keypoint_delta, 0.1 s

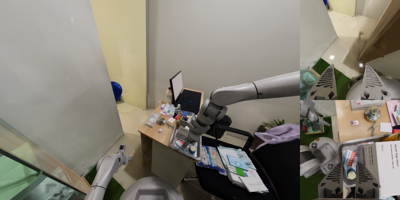R 250 566 333, -8 99 11, 61 -3 79, 54. L -213 859 368, -1 89 46, 100 2 0, 119. Base. Camera 642, 0 54 84, 100 -1 0

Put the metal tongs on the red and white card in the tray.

R490500506496499495502500502 L500500500
